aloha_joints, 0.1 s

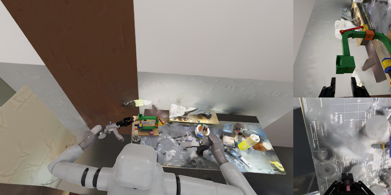R joints 72 96 -87 -108 0 13 75, 290 -460 85, 0 -1 -100, 100 -5 0, 5. L joints -22 66 40 -109 24 -25 0, 451 104 251, 52 -85 -10, -14 3 -99, 31. Camera -102 -39 1193, 65 4 -76, 8 -100 2
[-0.387, 1.157, 0.697, -1.907, 0.422, -0.441, 0.003, 0.45, 1.256, 1.680, -1.514, -1.889, 0.005, 0.230, 1.305, 0.08]

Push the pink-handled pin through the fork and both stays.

[-0.387, 1.157, 0.697, -1.907, 0.422, -0.441, 0.003, 0.45, 1.257, 1.666, -1.515, -1.886, 0.030, 0.243, 1.292, 0.00]
